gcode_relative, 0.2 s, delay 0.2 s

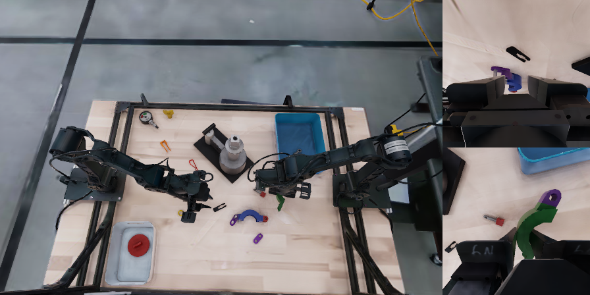R -24 -186 66, 0 -1 -100, -17 -99 1, 19. L -67 70 62, -12 -68 -72, 99 -17 -1, 28. Camera -297 23 1031, 42 1 -91, 3 -100 1

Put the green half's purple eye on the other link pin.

T1 G91 G1 X-23.6 Y32.2 Z3.4 A0.1 B0.1 C8.6 S0.0
T2 G91 G1 X0.0 Y0.0 Z0.0 A0.0 B0.0 C0.0 S27.0
